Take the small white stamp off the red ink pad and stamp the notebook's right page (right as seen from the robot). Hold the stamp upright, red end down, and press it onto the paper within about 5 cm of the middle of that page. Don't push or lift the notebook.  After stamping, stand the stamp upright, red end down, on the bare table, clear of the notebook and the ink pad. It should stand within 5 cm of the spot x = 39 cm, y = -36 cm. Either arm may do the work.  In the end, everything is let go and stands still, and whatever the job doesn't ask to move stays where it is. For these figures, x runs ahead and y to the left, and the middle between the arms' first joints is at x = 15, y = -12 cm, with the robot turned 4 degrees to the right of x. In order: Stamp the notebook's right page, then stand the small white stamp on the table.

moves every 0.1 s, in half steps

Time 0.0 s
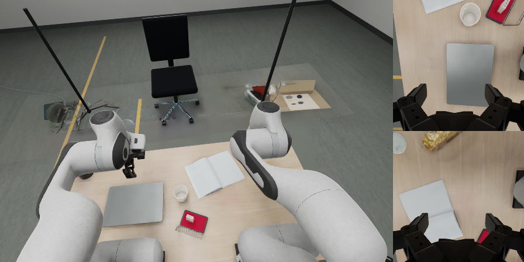C552 R555696364501600498508498400085e564610247 L429691356502600505511505401085e440611235

R489504492500502498460
R478510485500504498460
R448522469499508494460
R422536451499514492473
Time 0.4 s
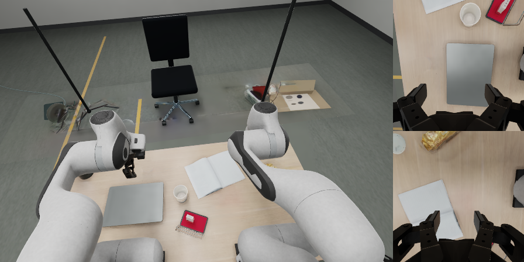C552 R552697363503600498506497400047e564610247 L429691356502600505511505401085e440611235

R394550431499518490489
R382558419501520490500
R381564413503522490500
R385566413505522491500
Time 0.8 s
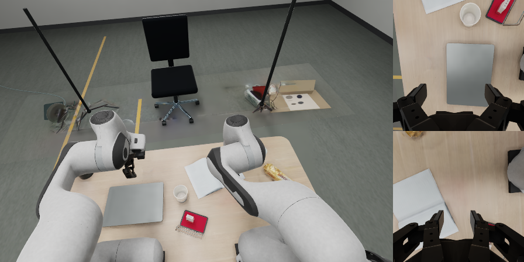C552 R535705353509599495497495400041e563611245 L429691356502600505511505401085e440611235

R388568416505524491500
R392570420503524490500
R394574423503524490500
R393580427501524490500
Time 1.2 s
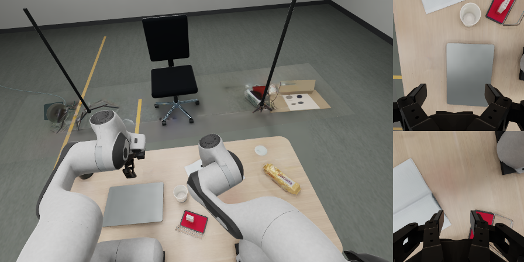C552 R518714341515599497486499401041e562612244 L429691356502600505511505401085e440611235

R393590431499524490500
R390598432495524489500
R392606433493524491500
R390608434491524491500
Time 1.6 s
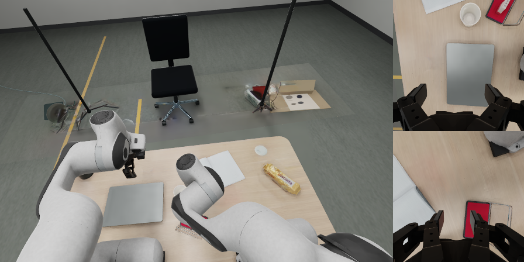C552 R506725333521598498477503403041e558610249 L429691356502600505511505401085e440611235

R395606441491522493500
R404602448489520494500
R424590463490514497500
R441580476490508499500
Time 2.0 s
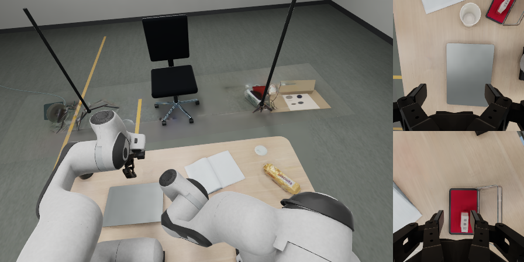C552 R492740323525597495469503405041e549605267 L429691356502600505511505401085e440611235

R458562484492506501500
R467550489494504501500
R479532493
R486518496
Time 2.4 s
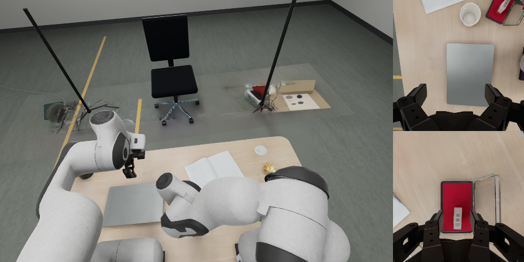C552 R488747322524597491468500405041e545604279 L429691356502600505511505401085e440611235

R492510499
R494504503
R495504503
R497504504
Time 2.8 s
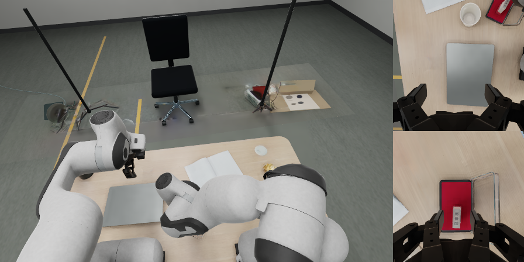C552 R488747322524597492467500405041e545604281 L429691356502600505511505401085e440611235

R498506502
R498506500
R498504498
R498504498
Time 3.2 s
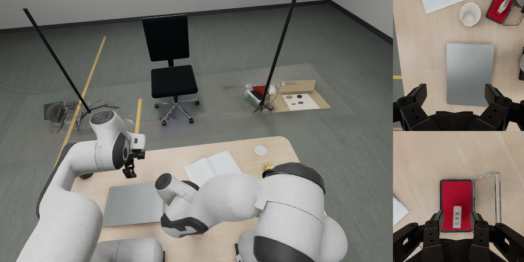C552 R487748322524597492467500406041e544604282 L429691356502600505511505401085e440611235

hold
hold
hold
hold
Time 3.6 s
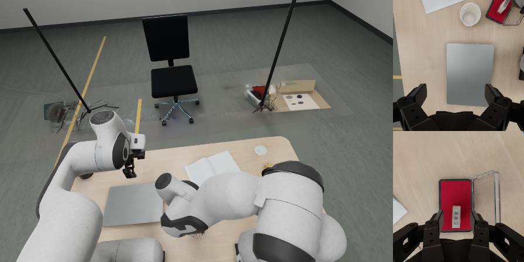C552 R487748321524597491467500406041e544604283 L429691356502600505511505401085e440611235

hold
R497510504
R493520505
R494538503
R492552497
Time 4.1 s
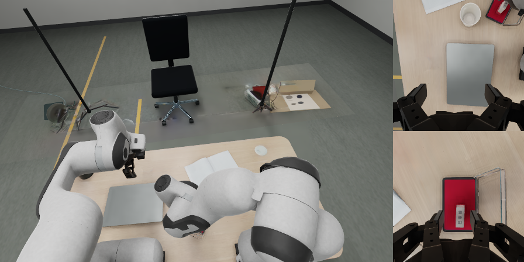C552 R487750323525597495468503405041e544605287 L429691356502600505511505401085e440611235

R493556493494502501500
R495554489492502503500
R497542490490502501500
R501532494492502501500
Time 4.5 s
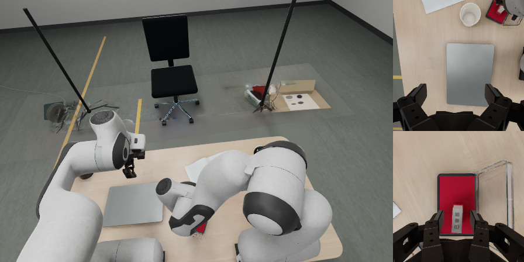C552 R486757322524597493468502405041e543606300 L429691356502600505511505401085e440611235

R500518498
R500510500
R502504502
R504500503
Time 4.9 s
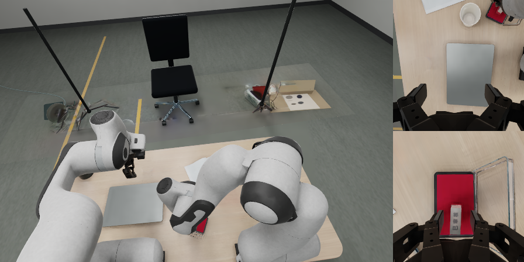C552 R486759322524597491467499406041e542608305 L429691356502600505511505401085e440611235

R504500503
R506500503
R506500501
R504500501
hold
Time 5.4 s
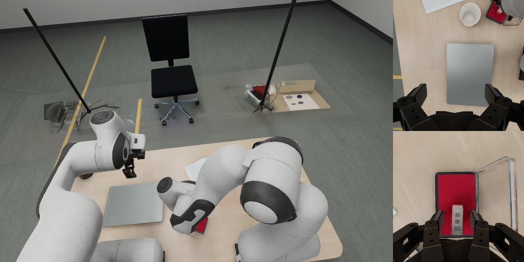C552 R486759322524597491467499406041e542608305 L429691356502600505511505401085e440611235

hold
hold
hold
hold
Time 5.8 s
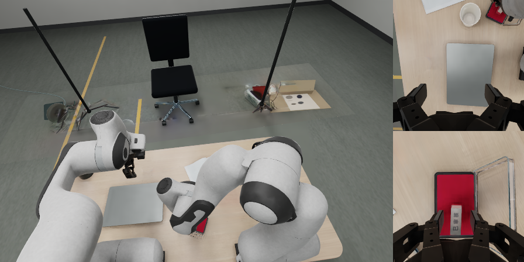C552 R486759322524597491467499406041e542608305 L429691356502600505511505401085e440611235

hold
R504500503502500498460
R504500501502500498460
R504500501500500498461
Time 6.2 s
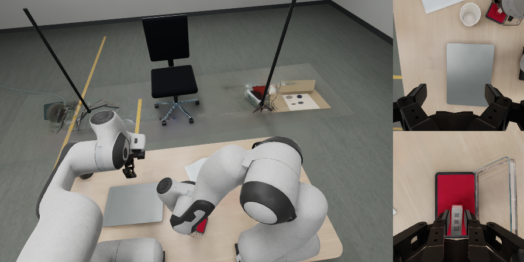C552 R486759322524597491467499405019e542608305 L429691356502600505511505401085e440611235

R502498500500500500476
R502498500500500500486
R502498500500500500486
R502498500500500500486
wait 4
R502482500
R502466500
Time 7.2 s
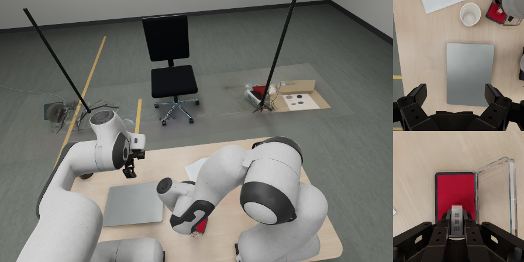C552 R486759322524597490467499406014e542607303 L429691356502600505511505401085e440611235

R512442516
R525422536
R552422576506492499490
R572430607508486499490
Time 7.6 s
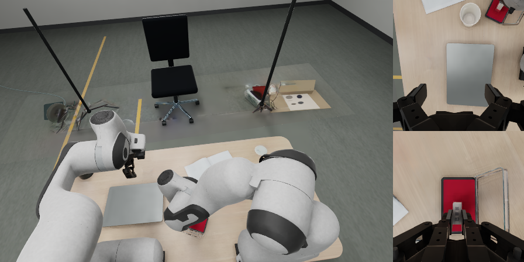C552 R489750327525596490468498405010e544605290 L429691356502600505511505401085e440611235

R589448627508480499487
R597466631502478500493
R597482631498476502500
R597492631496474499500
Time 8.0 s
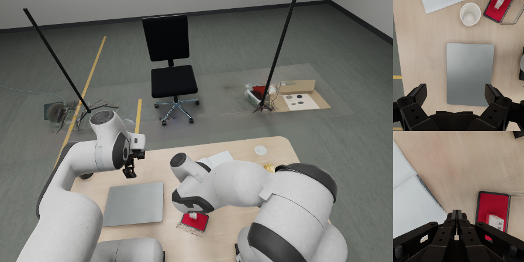C552 R503743346526596495478501402001e546604282 L429691356502600505511505401085e440611235

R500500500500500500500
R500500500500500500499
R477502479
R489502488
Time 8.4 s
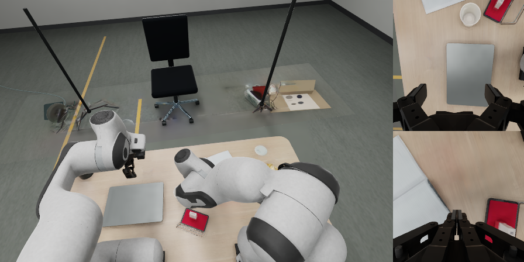C552 R506743349527596496480501402001e546604283 L429691356502600505511505401085e440611235

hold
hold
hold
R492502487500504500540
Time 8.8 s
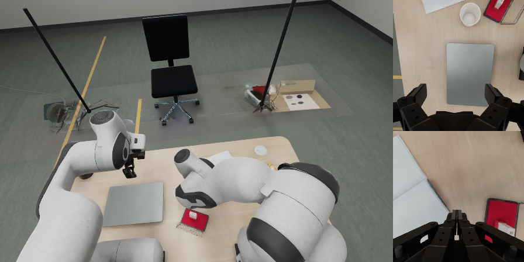C552 R505743349527596496480502402001e546604283 L429691356502600505511505401085e440611235

R485504476500506502540
R465510447498510502539
R448514420498514502525
R437516402498516502512
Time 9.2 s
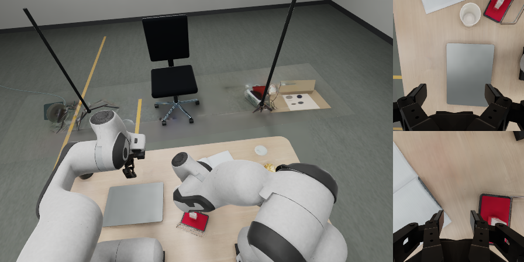C552 R501744343526596495476501403041e546604282 L429691356502600505511505401085e440611235

R432518396498518502500
R440516407498516502500
R448514420497514504500
R462512440495510503500
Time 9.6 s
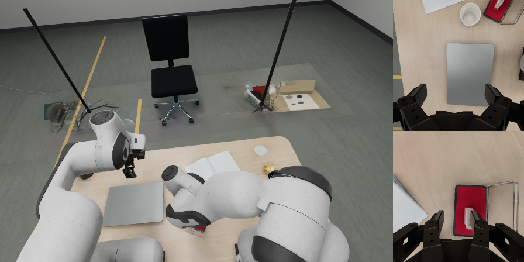C552 R493746330526596494469502405041e545604280 L429691356502600505511505401085e440611235

R470510455495508503500
R478508471495506503500
R483508479495504503500
R486508484495502503500
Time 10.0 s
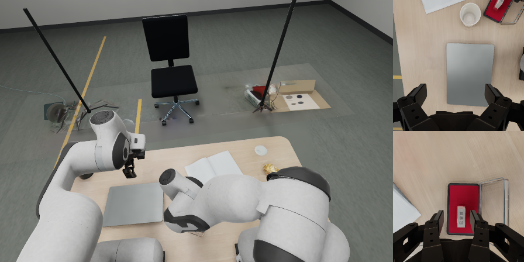C552 R492746327526596494468502405041e545604279 L429691356502600505511505401085e440611235

R488506486495502503500
R488506486495502503500
R488506486495502503500
R488506486
R489506490
